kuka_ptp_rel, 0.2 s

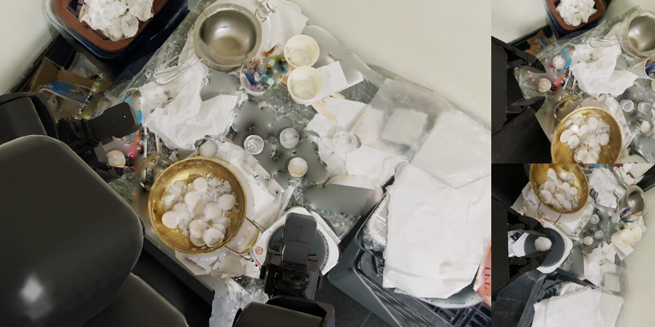R joints 23 -21 17 -129 2 71 15, 268 -169 89, 36 22 -91, 51 -86 0, 39. L joints 29 25 -15 -127 -3 74 -14, 196 216 43, 22 -12 -97, -49 -87 0, 58. Camera 133 -174 1351, 16 14 -98, 64 -77 0

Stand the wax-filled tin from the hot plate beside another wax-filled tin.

R: PTP_REL {A1 -4.29, A2 -2.18, A3 2.95, A4 -1.48, A5 -0.16, A6 3.42, A7 2.15}
R: GRIP(33.1)
L: PTP_REL {A1 0.18, A2 -0.07, A3 0.01, A4 0.24, A5 -0.03, A6 -0.37, A7 0.09}
L: GRIP(56.6)
